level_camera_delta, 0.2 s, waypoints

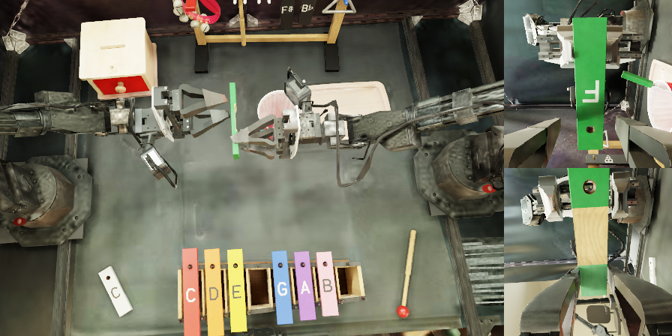R -30 619 232, -100 0 -6, 0 100 -1, 27. L -62 617 293, 100 0 8, 0 100 0, 53. Camera 854, -1 96 28, 100 1 0

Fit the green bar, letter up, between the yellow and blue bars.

R500500500500500500473 L508499502500500500501
